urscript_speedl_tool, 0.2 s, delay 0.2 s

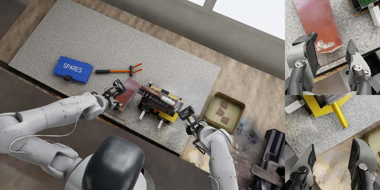R 234 1060 188, -20 85 48, 83 -11 54, 51. L -126 1109 311, 43 84 34, 62 0 -78, 39. Camera 1262, 0 96 29, 100 0 0

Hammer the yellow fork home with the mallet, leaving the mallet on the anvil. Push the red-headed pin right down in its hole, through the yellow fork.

speedl(in_tool([0.005, 0.000, 0.002, 0.00, 0.00, 0.00]), a=5) # right
rq_move(146) # right
speedl(in_tool([0.000, 0.000, 0.000, 0.00, 0.00, 0.00]), a=5) # left
rq_move(171) # left
